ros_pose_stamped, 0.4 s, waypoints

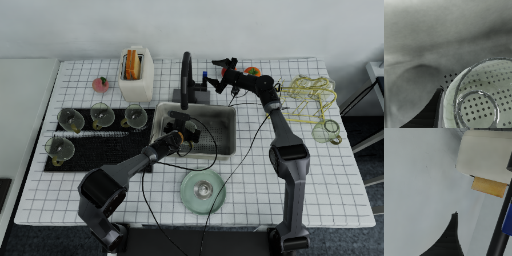R 588 -43 229, 52 82 -25, -85 44 -30, 65. L 404 51 80, 60 -24 -77, -28 -96 8, 88. Camera 9 -1 937, 42 3 -91, 3 -100 -2
right_pose: {position: {x: 0.5878, y: -0.0434, z: 0.2289}, orientation: {x: -0.484, y: 0.625, z: 0.209, w: 0.575}}
right_gripper: {position: 0.0649}
left_pose: {position: {x: 0.4043, y: 0.0512, z: 0.0800}, orientation: {x: 0.932, y: -0.120, z: 0.332, w: 0.084}}
left_gripper: {position: 0.0881}

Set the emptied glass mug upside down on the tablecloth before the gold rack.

right_pose: {position: {x: 0.5475, y: -0.0658, z: 0.2343}, orientation: {x: -0.509, y: 0.627, z: 0.202, w: 0.554}}
right_gripper: {position: 0.0653}
left_pose: {position: {x: 0.4004, y: 0.0318, z: 0.1032}, orientation: {x: 0.941, y: -0.010, z: 0.282, w: 0.187}}
left_gripper: {position: 0.0470}
